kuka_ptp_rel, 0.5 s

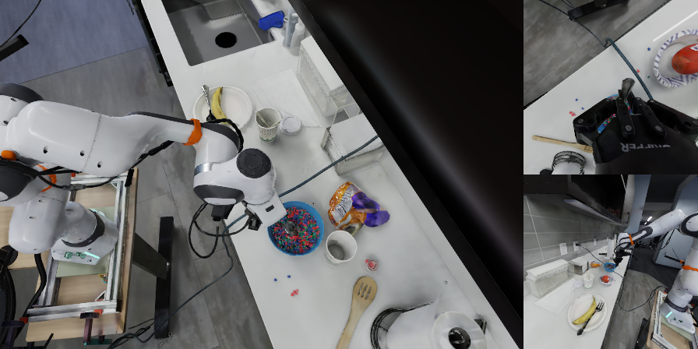R joints -2 5 -1 -122 1 129 12, 559 -32 126, 1 1 -100, 29 96 1, 15. Camera 553 -354 1067, 2 44 -90, 100 -7 -1

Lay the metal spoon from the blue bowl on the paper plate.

PTP_REL {A1 -0.08, A2 -1.32, A3 0.16, A4 0.23, A5 -0.04, A6 -1.48, A7 0.11}
GRIP(0.0)
